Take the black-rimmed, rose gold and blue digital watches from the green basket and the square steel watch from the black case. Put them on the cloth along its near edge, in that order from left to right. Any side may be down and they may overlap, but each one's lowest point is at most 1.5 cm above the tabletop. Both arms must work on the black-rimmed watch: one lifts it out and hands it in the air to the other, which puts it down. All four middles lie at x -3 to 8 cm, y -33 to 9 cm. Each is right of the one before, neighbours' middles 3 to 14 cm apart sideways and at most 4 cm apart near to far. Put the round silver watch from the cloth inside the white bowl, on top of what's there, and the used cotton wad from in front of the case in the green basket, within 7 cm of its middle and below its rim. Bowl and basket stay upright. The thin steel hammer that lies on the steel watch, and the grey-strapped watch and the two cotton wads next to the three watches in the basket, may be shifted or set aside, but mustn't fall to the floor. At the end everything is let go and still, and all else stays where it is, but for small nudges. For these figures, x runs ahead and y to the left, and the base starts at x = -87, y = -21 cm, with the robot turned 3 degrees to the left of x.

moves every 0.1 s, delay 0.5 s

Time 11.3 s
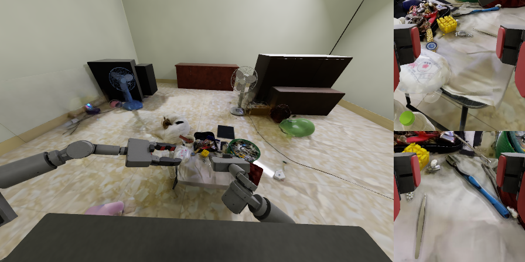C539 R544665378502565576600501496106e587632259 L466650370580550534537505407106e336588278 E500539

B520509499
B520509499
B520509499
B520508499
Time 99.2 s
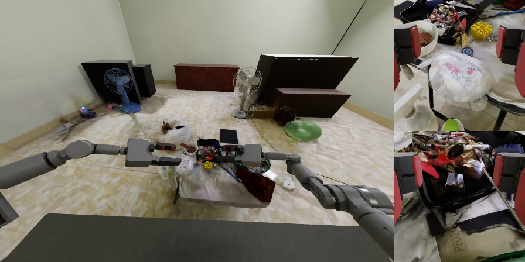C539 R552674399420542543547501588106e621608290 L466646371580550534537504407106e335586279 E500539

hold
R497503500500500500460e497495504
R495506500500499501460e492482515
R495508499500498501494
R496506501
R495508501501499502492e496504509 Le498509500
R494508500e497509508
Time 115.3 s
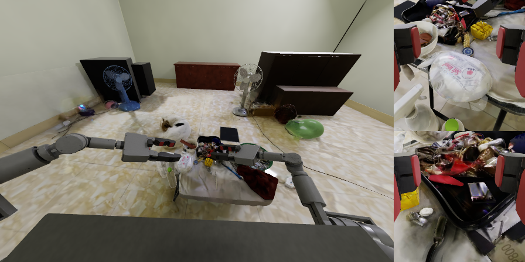C539 R543665400426545550561513578106e618624277 L466636376580550534537504407106e335582284 E500539

R500498501
hold
hold
hold
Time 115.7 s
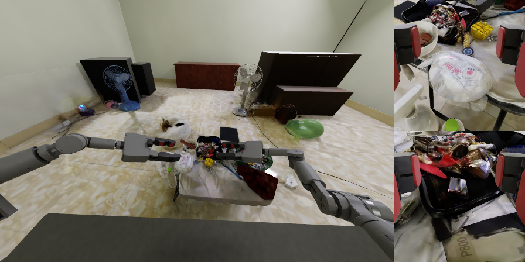C539 R550665403419541541546501589106e622612291 L466636376580550534537504407106e335582284 E500539

hold
R499503500500499501460
R499506500500499501460
R497506501501500501505
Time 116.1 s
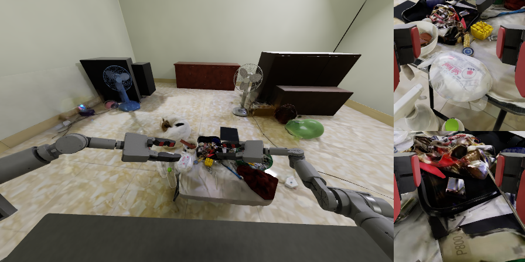C539 R551665403419541541545500589106e622609293 L466636376580550534537504407106e335582284 E500539

R496507501501500502487
R495508501
R494506502501500502519
R492505503
R491505504500500501506
R490504505500500500506e495479515
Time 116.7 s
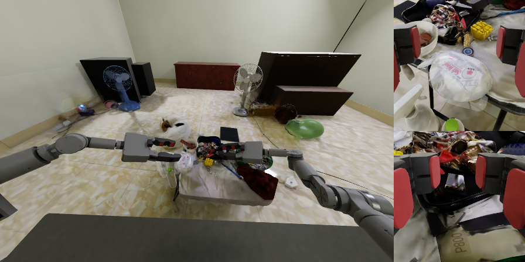C539 R550667403418540541545500589048e622607295 L466636376580550534537504407106e335582284 E500539

R490502506
R492506502500499500510e490495506
R495504503e491506506
R498505502e490508503 L500503500e499505499
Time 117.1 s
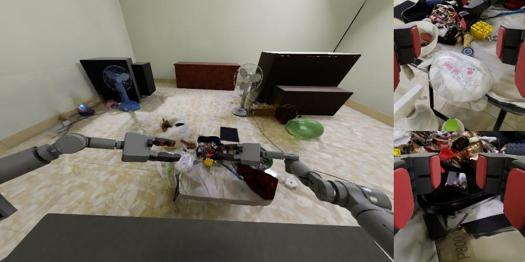C539 R548671404417537541545501589059e620603299 L466636376580550534537504407106e335583284 E500539

R499503500500500500509e491503503
R500502501e493501503 L500498500
Re495500503 L500498500
hold
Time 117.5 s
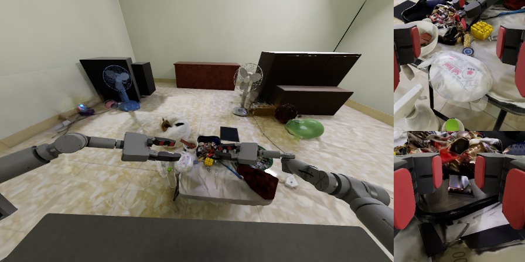C538 R543669403417537543546500589053e618596298 L465634373580550533536504407106e333581283 E500539

hold
hold
hold
hold
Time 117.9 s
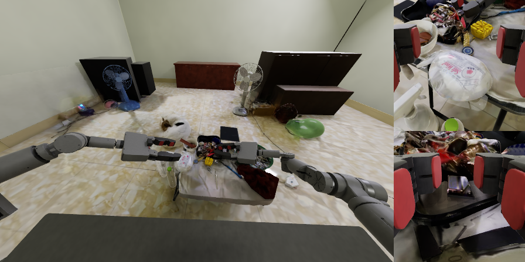C538 R543668404417537543546500589056e617597299 L465633373580550533536504407106e333581283 E500539

hold
R499500499
R499499499
R498499500500498500500
R496500501499497500500
R498504501
R499506500
R499503501501500501484 L500497500
R500502501500499501480 L500496500
R500502500500499500483 L500497500
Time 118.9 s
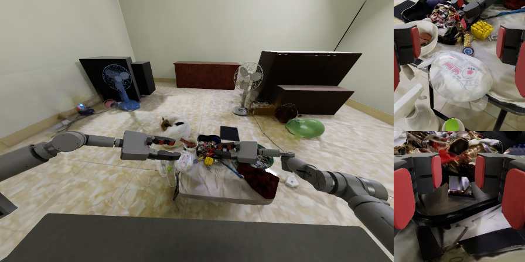C539 R539672400416537540543500590056e615600297 L462636369580550534537504407106e331585278 E500539

R500502500500499500482e495504500
R499501500500499501490e495505500
R498501501
R499502501
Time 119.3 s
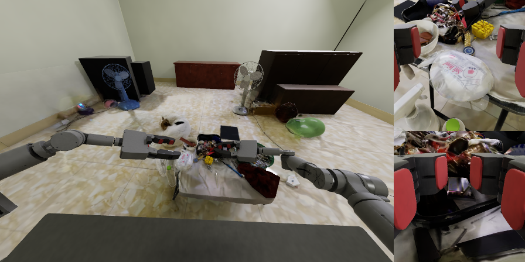C538 R542667402416537541544500590037e617596299 L466631372580550534536504407106e334581281 E500539

R499502501500499500505
R500498501500499500505
R500495501500499500505
R500493500500499500505
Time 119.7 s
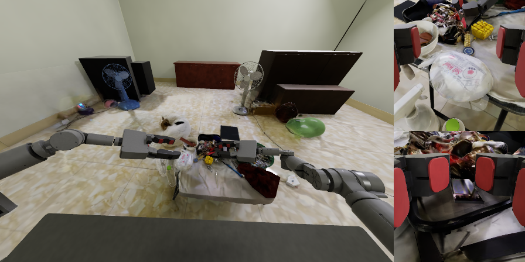C538 R541667402416536541544500590015e615596299 L466631371580550533536504407106e334580281 E500539

R500491500500499500505
R501489499500500500496
R502488500e507522479
R502484499501502500500e511538470
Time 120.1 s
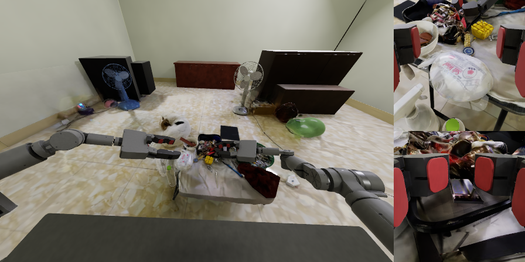C538 R541667402416537540544500590013e615596299 L466631371580550533536504407106e334580281 E500539

R504488496
R503493497
R501498499
Re500504498
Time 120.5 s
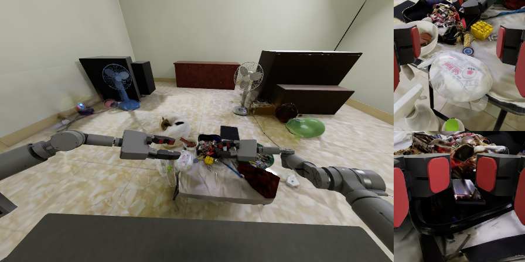C539 R538668400416538538542501591012e613599298 L462634369580550534537504407106e331584278 E500539

Re500504498
R500498500
R500498500
hold
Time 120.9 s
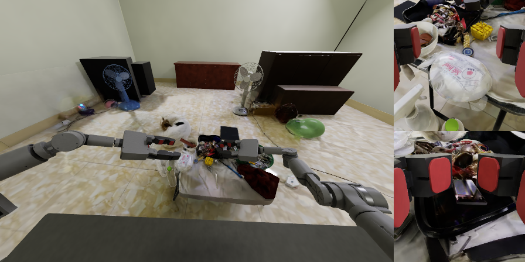C539 R539667399417538540544501590010e615610290 L463636369580550534537504407106e331584278 E500539

hold
hold
hold
hold
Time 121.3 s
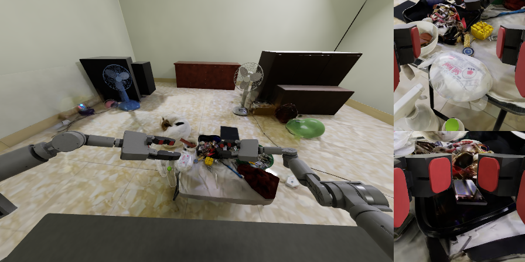C539 R539666399417538540543500590010e616610290 L462636369580550534537504407106e331584277 E500539

hold
R501495496499502499497
R502491493499504499497
R506489480498508498497
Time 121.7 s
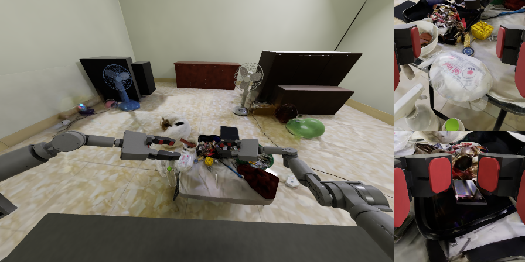C539 R539666399416537540543500590010e616611290 L462636369580550534537504407106e331584277 E500539

R510487470497511497497
R513495459496515495497
R515503453495519494497
R516508450495519494497e513521426
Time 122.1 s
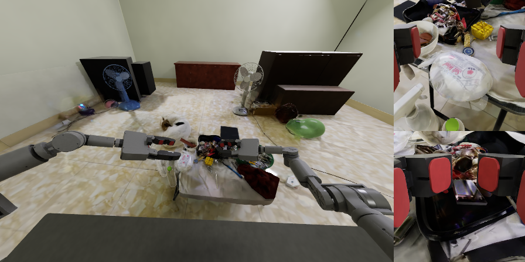C539 R539664398417538542545500589010e618615285 L462636369580550534537504407106e331584277 E500539

R516509450495518494500e504514435
R517510451495519494500
R517509452495519494500
R515510455495518494499
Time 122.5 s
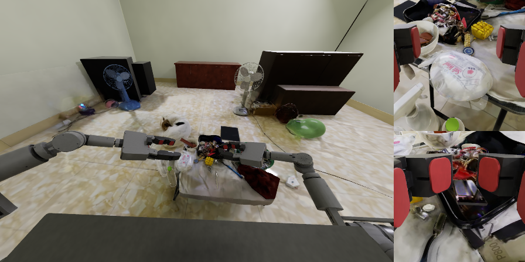C539 R542658386428543555561502579006e626628261 L463636369580550534537504407106e331584278 E500539

R513509461495518495499
R511511467497510497499e461485440
R509511470499503499499 L500498499
R507513474
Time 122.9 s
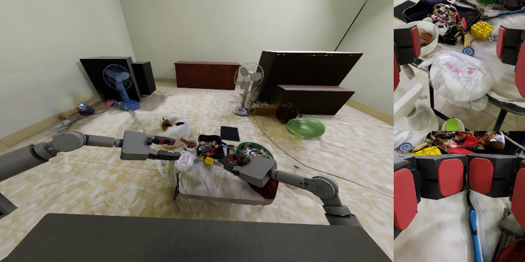C539 R547661364449553568581502559002e627634234 L463636369580550534537504407106e331584278 E500539

R506519474e520478463 L500504500
R504514482e525481478 L500505500
R505511486 L500503500
R502503493500500500540 L500503500
